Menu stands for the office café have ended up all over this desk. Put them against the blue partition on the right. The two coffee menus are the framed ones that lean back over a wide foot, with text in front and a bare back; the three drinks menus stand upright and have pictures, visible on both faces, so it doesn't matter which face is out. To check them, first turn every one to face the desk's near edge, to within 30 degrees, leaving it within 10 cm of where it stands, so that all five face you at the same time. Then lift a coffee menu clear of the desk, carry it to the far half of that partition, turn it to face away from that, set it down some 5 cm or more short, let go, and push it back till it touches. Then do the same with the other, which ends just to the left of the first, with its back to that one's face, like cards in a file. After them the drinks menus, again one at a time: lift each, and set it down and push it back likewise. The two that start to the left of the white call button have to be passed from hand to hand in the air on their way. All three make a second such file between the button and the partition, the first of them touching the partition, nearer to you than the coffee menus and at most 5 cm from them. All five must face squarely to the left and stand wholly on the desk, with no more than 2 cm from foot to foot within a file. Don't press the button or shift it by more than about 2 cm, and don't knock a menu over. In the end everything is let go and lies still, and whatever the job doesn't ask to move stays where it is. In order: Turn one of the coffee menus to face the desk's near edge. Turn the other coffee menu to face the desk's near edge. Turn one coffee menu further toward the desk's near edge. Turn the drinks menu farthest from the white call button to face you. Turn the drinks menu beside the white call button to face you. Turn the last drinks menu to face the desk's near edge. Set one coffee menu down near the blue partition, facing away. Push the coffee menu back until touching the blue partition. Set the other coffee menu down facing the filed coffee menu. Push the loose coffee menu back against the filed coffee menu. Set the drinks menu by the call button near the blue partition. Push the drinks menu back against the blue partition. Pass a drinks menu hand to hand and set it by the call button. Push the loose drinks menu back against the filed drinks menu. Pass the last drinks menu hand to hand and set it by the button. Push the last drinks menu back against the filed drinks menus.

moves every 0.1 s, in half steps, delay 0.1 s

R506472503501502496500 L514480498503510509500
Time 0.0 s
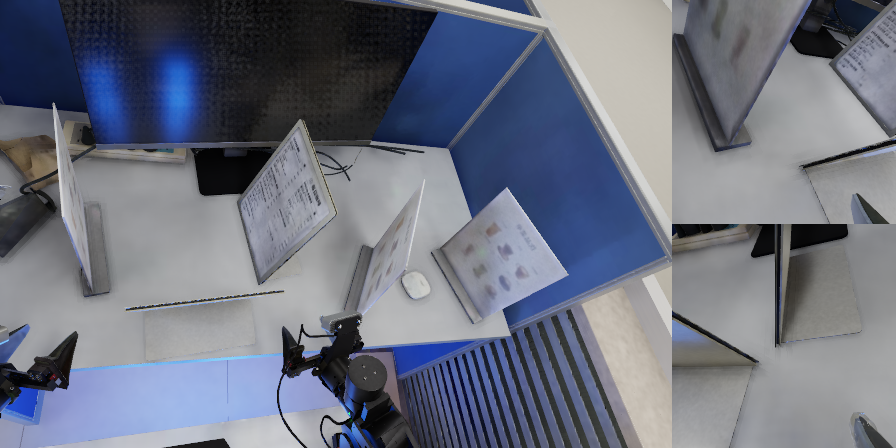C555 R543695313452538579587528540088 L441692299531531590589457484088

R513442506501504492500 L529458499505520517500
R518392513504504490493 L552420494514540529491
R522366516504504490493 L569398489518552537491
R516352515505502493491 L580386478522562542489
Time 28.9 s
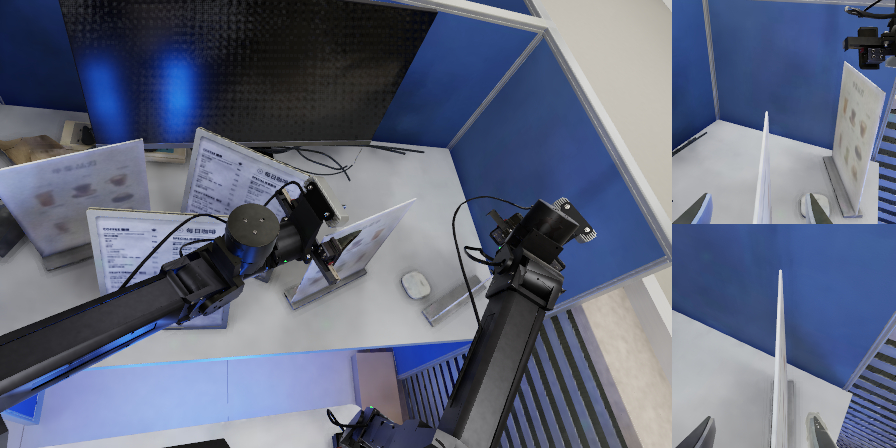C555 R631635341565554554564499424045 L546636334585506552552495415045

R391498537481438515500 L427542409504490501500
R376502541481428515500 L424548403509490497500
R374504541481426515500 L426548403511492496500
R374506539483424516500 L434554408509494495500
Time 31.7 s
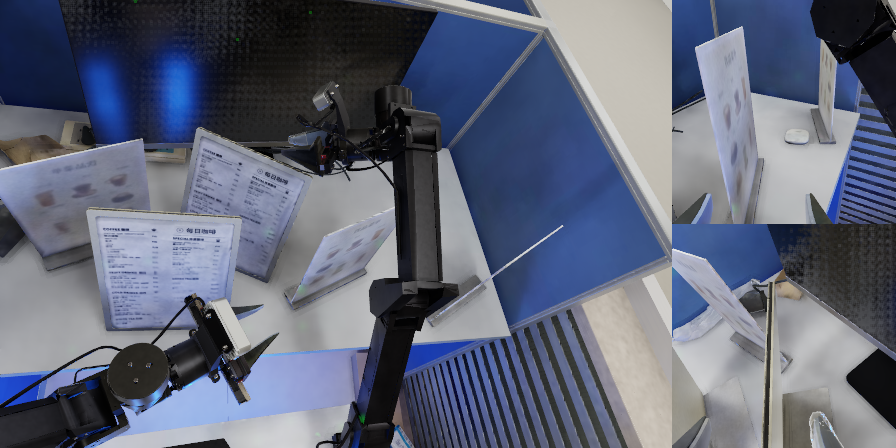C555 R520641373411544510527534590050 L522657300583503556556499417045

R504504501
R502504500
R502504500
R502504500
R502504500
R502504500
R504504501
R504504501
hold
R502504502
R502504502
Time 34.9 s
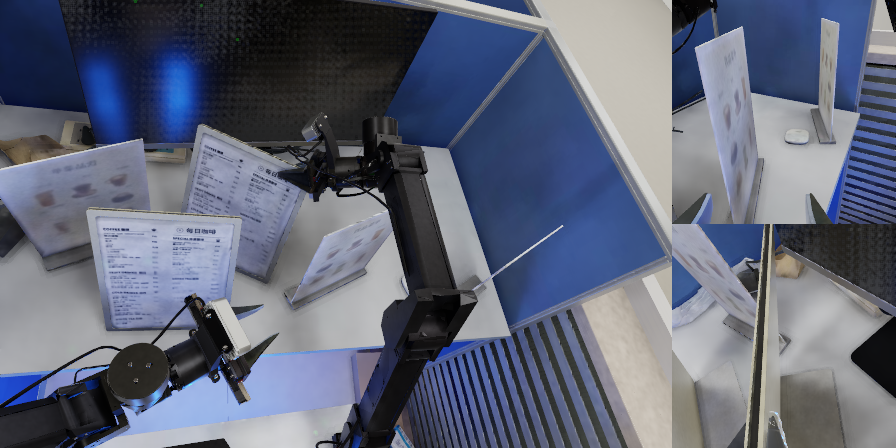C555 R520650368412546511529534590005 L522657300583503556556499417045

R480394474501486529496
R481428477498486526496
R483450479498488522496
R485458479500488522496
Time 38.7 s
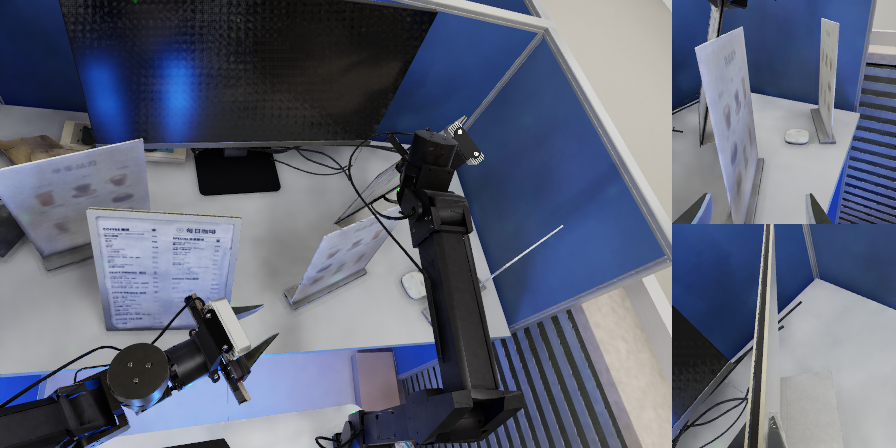C555 R591637378542547578577527442005 L522657300583503556556499417045

R620426537525502494496
R620426537526492492496
R619424539526486490496
R617428541526472488496
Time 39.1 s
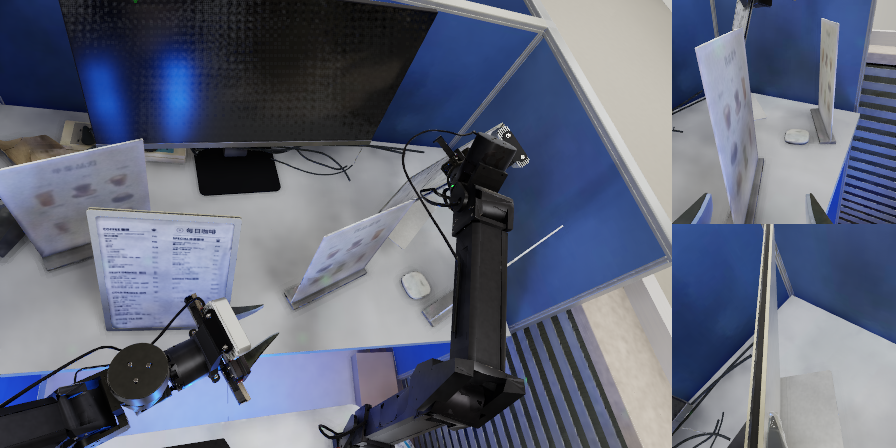C555 R614637382539549578577529443005 L522657300583503556556499417045

R615434543525462486496
R594446545523448485496
R574458546521438483496
R531472546518428487496
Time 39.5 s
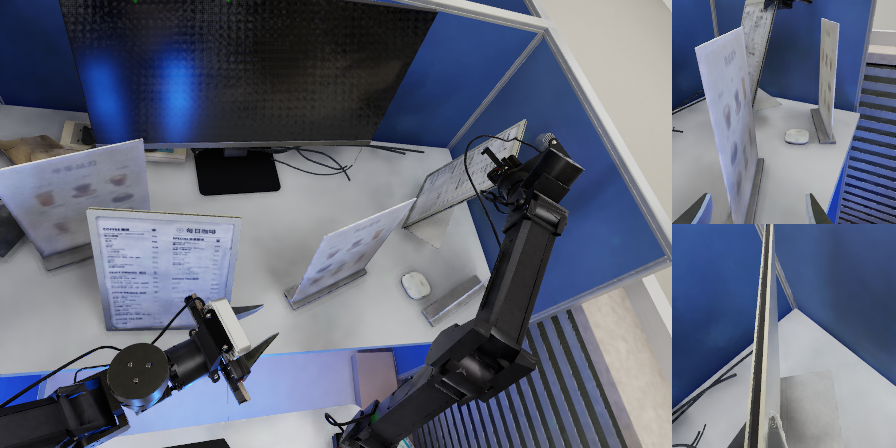C555 R636639387519548586588531463005 L522657300583503556556499417045

R497484546518424489496
R465490543518426491496
R445494540519426493496
R445494530521442495496
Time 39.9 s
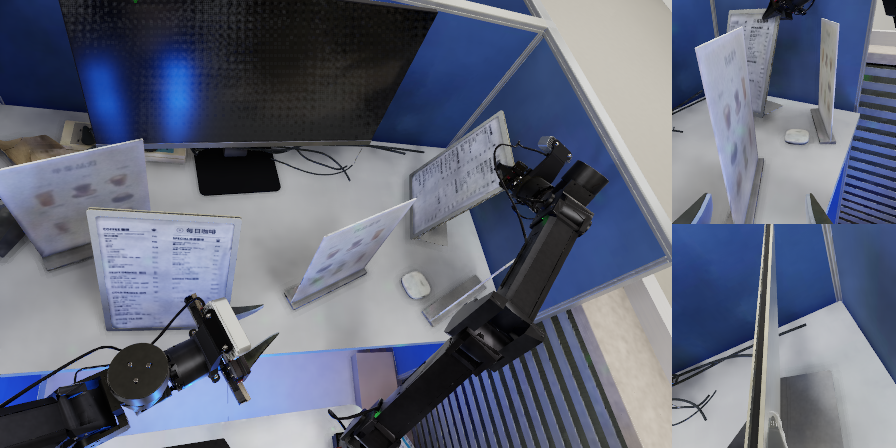C555 R636647395485548587595532499005 L522657300583503556556499417045

R454496519521458495496
R472494512519474495496
R484490512519482493496
R492490509515490494496
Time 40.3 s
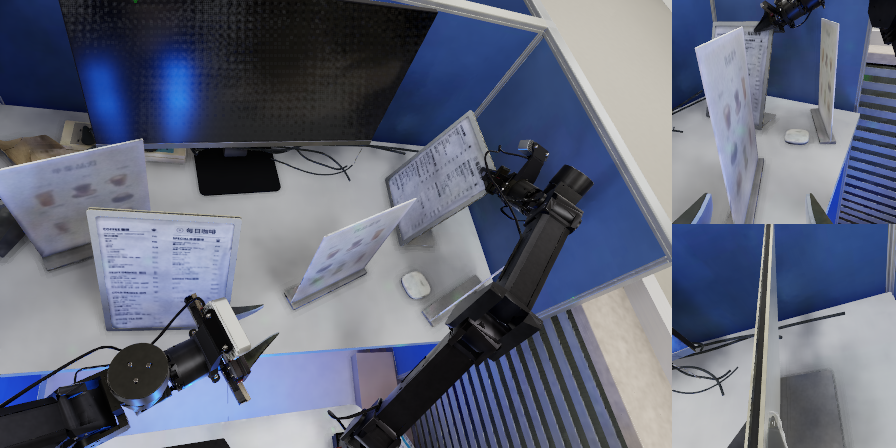C555 R632655396473547584594533512005 L522657300583503556556499417045

R497496506511494496496
R502504500503500496496
R509516497497504495496
R509512497495506495540
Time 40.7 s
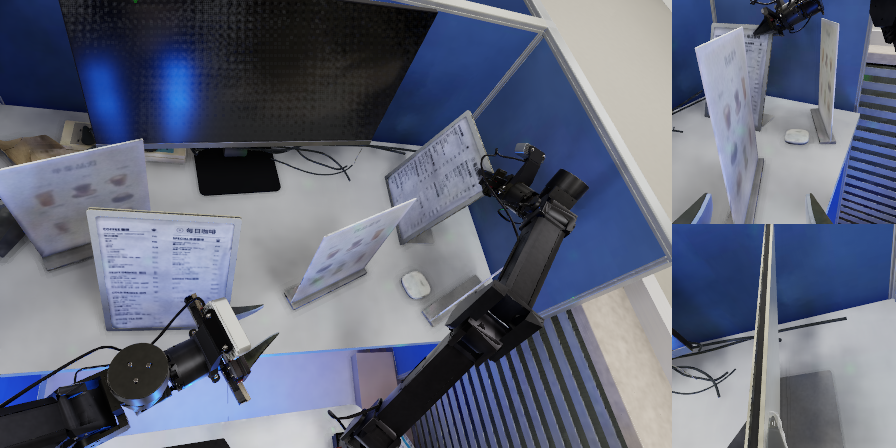C555 R632656397473545585594532513005 L522657300583503556556499417045

R508510499497504495540
R504508499498502498538
R502502500500500498518
R502498500500500498506
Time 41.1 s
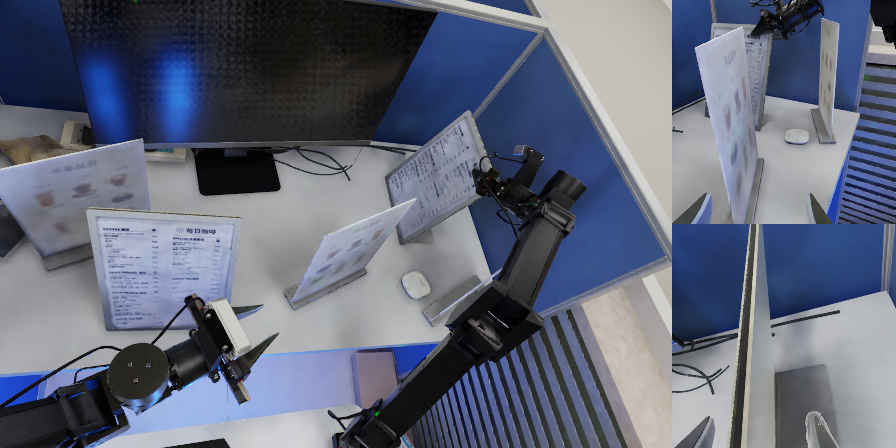C555 R633658396475547585594532510051 L522657300583503556556499417045

R502496502
R502496502
hold
R511480483
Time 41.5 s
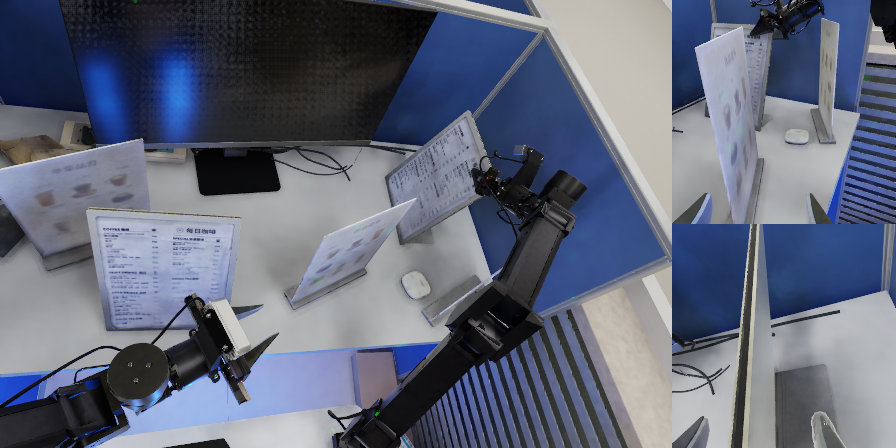C555 R633657396475547585594532510051 L522657300583503556556499417045

R520464465
R531444444
R533432434500498498500
R517442446499496492500
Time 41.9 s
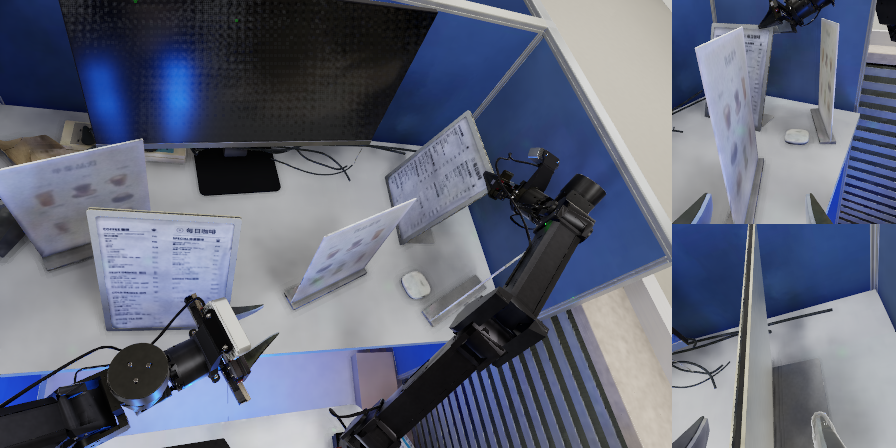C555 R638648388476547585595531509051 L522657300583503556556499417045

R502462462500492488500
R477494490497486469506
R459500514500480449506
R441508527501472429509
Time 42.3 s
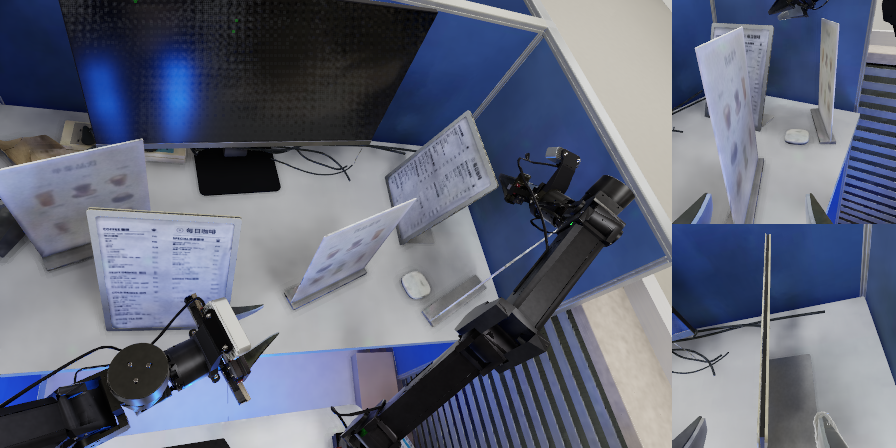C555 R636644385478552583597517515056 L522657300583503556556499417045

R432504534503468419506
R437514537503466415509
R443526537501464415507
R455556539493462416510
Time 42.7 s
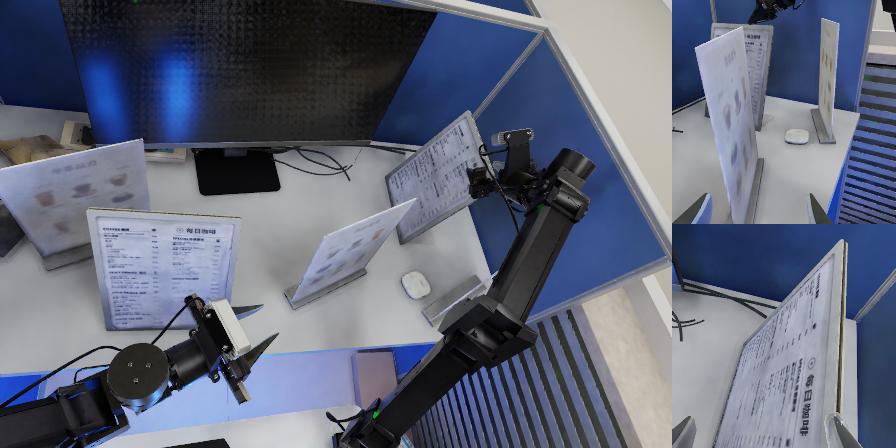C555 R621647391487560579588471537067 L522657300583503556556499417045

R461578540487462415507
R472606538481462418509
R480624537478462422507
R484632538478460425509
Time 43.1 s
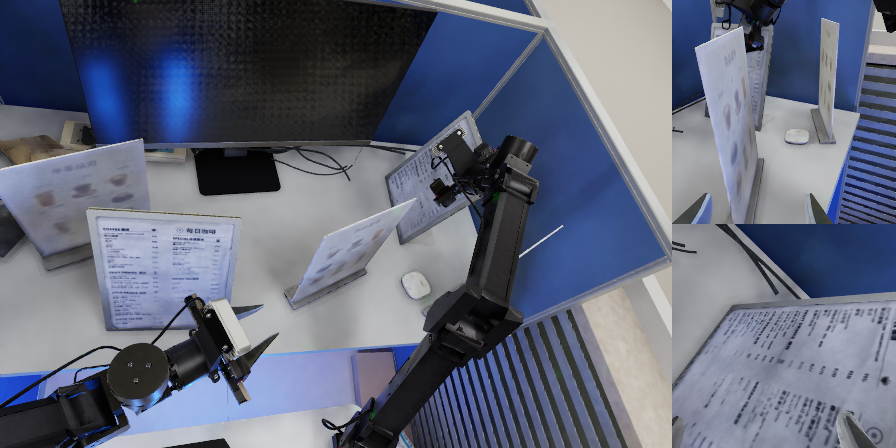C555 R613665398500572569554442561079 L522657300583503556556499417045

R483632540477458427506
R486596534483464443506
R491564529491472458500
R501528516498486475500
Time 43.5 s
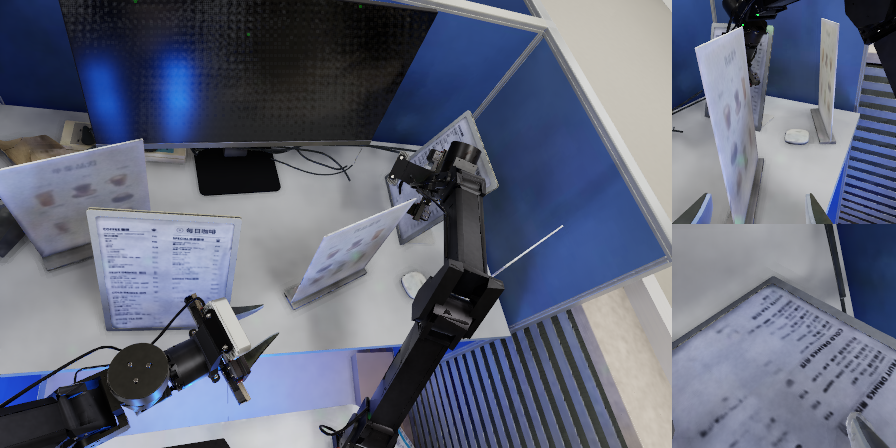C555 R608685403510579561517438577087 L522657300583503556556499417045

R505512509500494488500
R506504503
R504504503
R504504503
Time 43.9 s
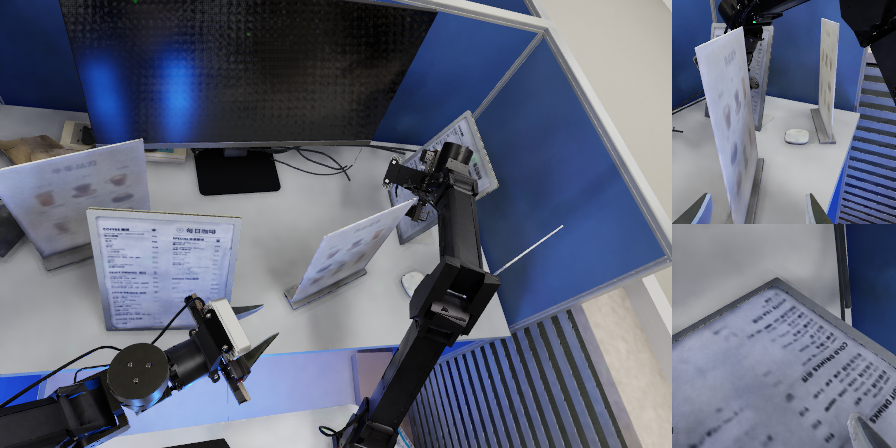C555 R608686404512578561512438577087 L522657300583503556556499417045

R504504503
R504504503
R504504503
R504504503
R504504503
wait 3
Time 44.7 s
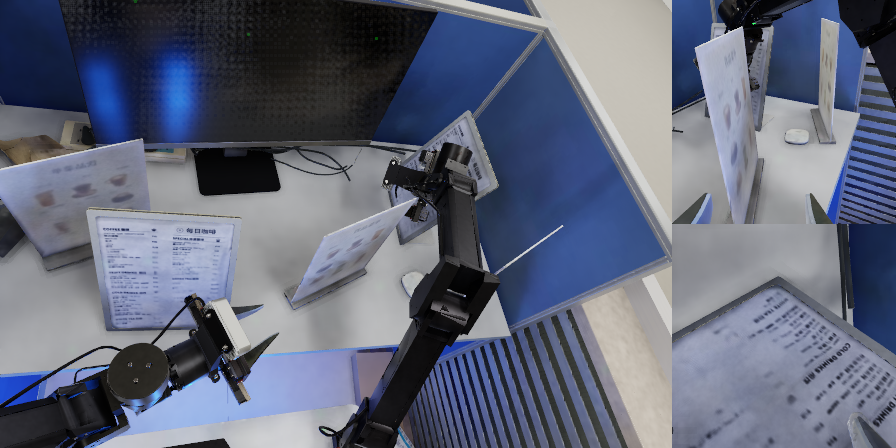C555 R609686404512578561511438577087 L522657300583503556556499417045

hold
R508524503
R514550504
R518574501
R520578499498502498500
R526548504501502496500
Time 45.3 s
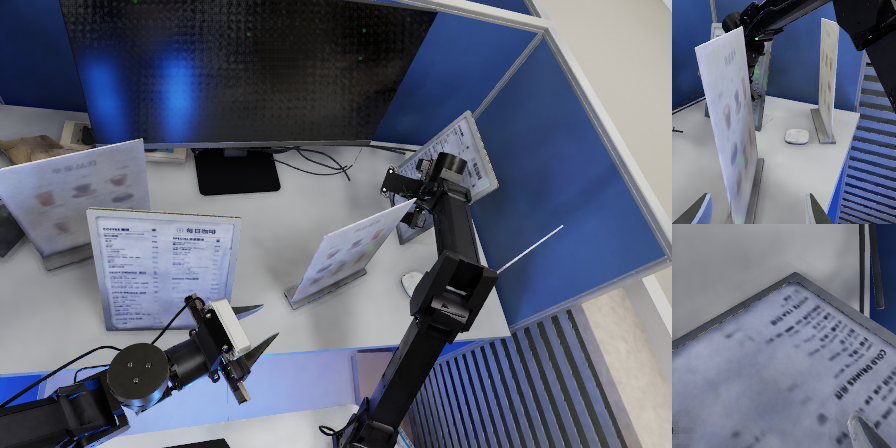C555 R611698404513579560511438578087 L522657300583503556556499417045

R531522507501504494500
R545506507501508492500
R555500509500510488500
R574502506499514484500
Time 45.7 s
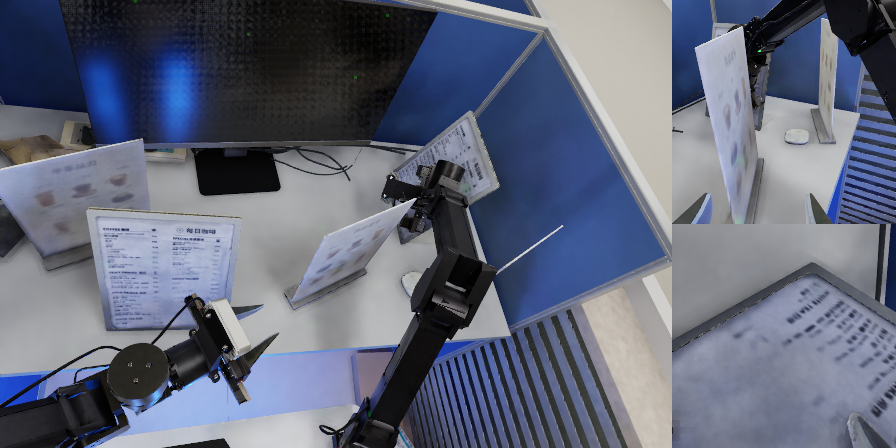C555 R616701406516578561511437577087 L522657300583503556556499417045

R585502501497516481500
R585504500495518483500
R583506499495518483500
R579506499493518483500
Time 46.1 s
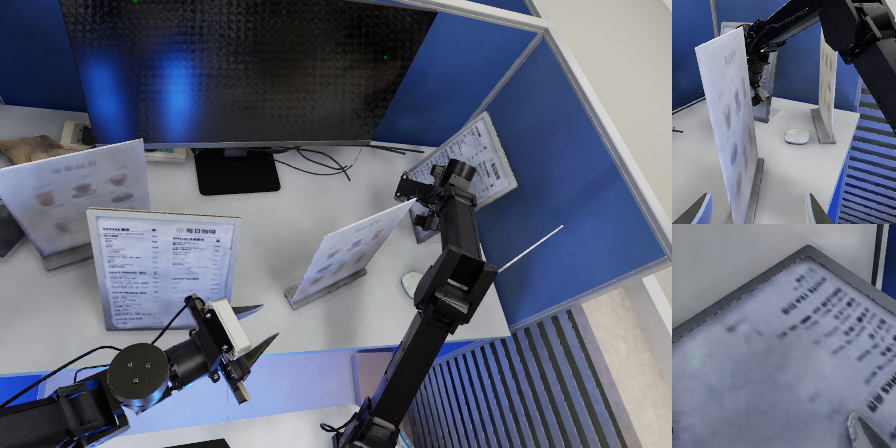C555 R630701409529575559510436576087 L522657300583503556556499417045

R579506499493516483500
R580506497493518483500
R580506495495518483500
R570504491494516485500
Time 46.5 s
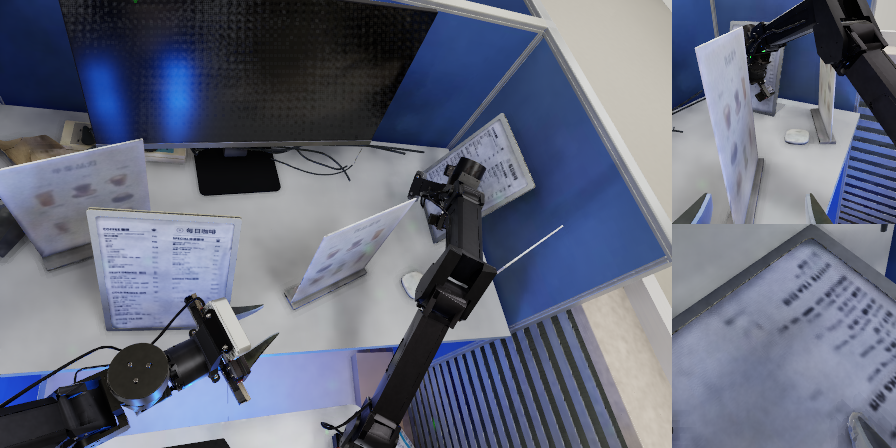C555 R642701411541573555510436576087 L522657300583503556556499417045

R561502487494514487500
R551500486496514489500
R545500487495514491500
R541498486495512491500
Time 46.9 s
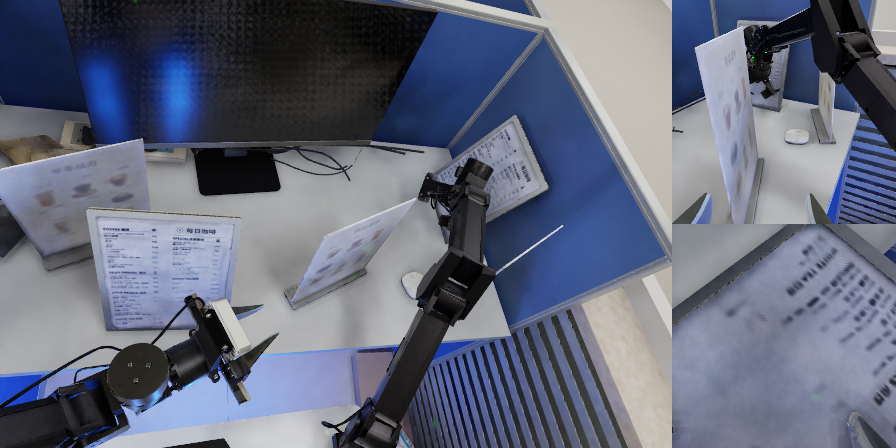C555 R650701411548571552510436576087 L522657300583503556556499417045

R541498482495512491500
R541496482496514489500
R550494482498516488500
R546496481498516489500
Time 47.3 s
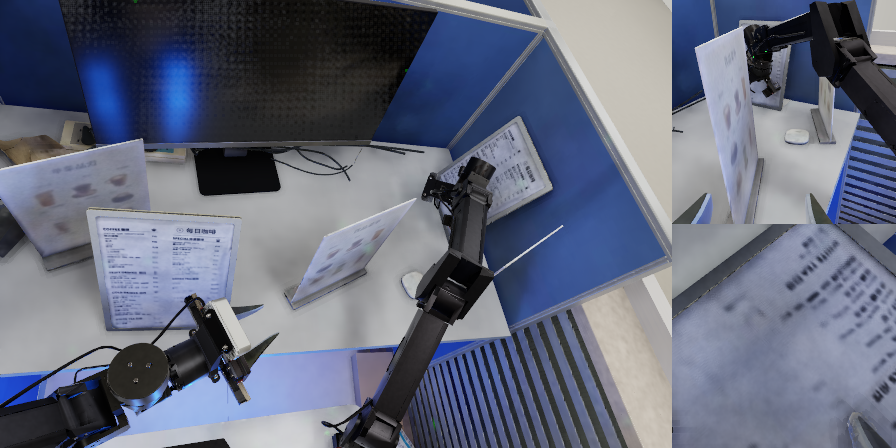C555 R651700411550570551510437577087 L522657300583503556556499417045

R546496481500514490500
R529500484499508494500
R512504488500504498500
R492496489499500504500
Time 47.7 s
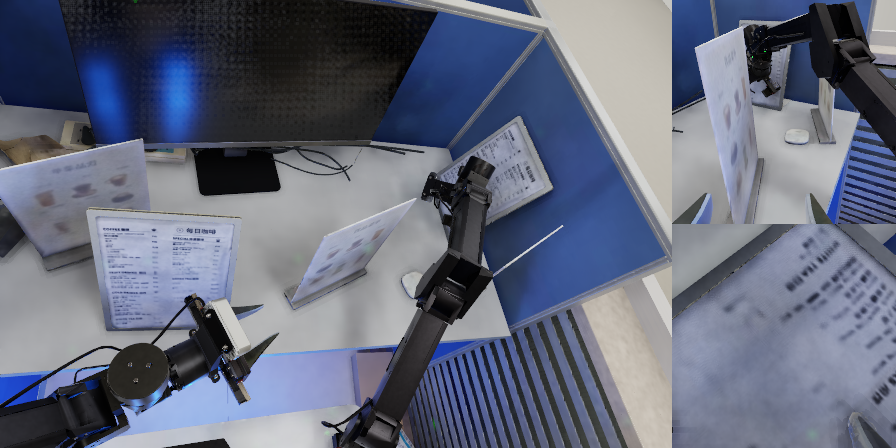C555 R651700411550570551510437577087 L522657300583503556556499417045

R474484488498496510500
R451446488500492514500
R433410491503490517500
R404412491502490525500
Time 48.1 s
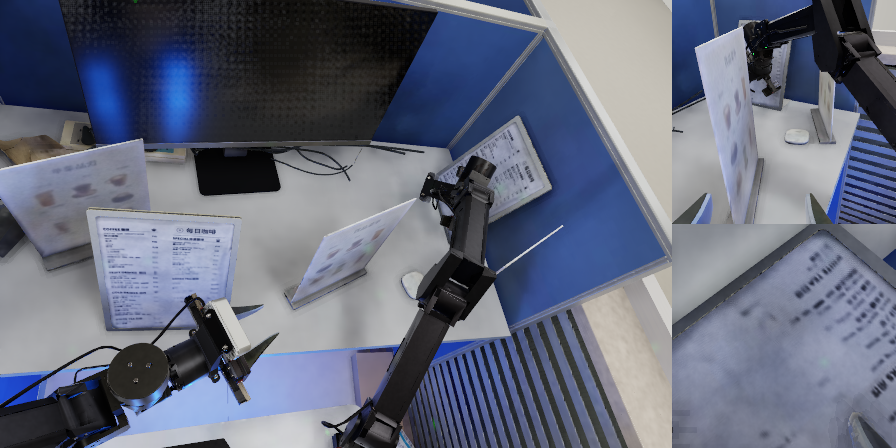C555 R645694409543574552511439578087 L522657300583503556556499417045

R378434489499490532500
R357460481494488539495
R348466474491488543495
R347462469491490545493
